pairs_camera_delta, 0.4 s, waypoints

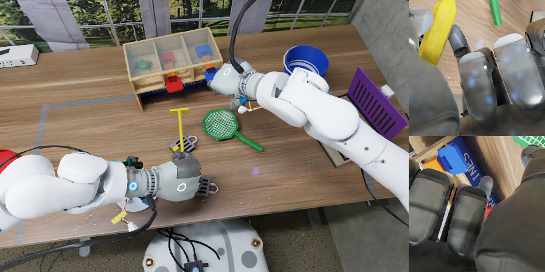R 61 -102 716, 21 16 96, 53 81 -25, 39, tips -60 -137 234, -56 -186 236, -23 -143 136, -2 -144 133, 17 -150 125. L -52 90 667, -2 -33 94, 99 -11 -1, 15, tips -75 151 216, -75 176 218, -45 148 126, -24 151 123, -4 157 116. Camera 772, -1 -47 -89

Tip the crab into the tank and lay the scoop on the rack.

R: position x=-2 y=+6 z=+30 rotation rx=-2.0 ry=-0.7 rz=+12.2 grip=+3 thumb thumb_x=+0 thumb_y=-1 thumb_z=+0 index index_x=+0 index_y=+1 index_z=+0 | L: position x=-63 y=-30 z=-4 rotation rx=-0.6 ry=-4.1 rz=-3.8 grip=-15 thumb thumb_x=+0 thumb_y=-1 thumb_z=+0 index index_x=+0 index_y=-1 index_z=+0
